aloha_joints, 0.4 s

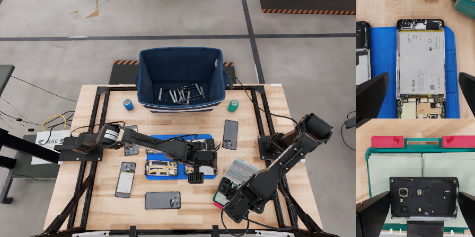R joints 45 99 68 -51 -2 -17, -234 -228 86, -12 5 -99, 49 87 -1, 66. L joints -11 136 114 -43 -3 -9, -96 -90 67, -2 -42 -91, -100 3 1, 69. Camera -254 8 928, 42 1 -91, 0 -100 -1
[-0.193, 2.376, 1.989, -0.754, -0.054, -0.149, 0.86, 0.779, 1.729, 1.181, -0.898, -0.043, -0.293, 0.83]

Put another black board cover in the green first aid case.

[-0.189, 2.483, 2.047, -0.711, -0.051, -0.146, 0.86, 0.783, 1.784, 1.091, -0.756, -0.041, -0.296, 0.75]
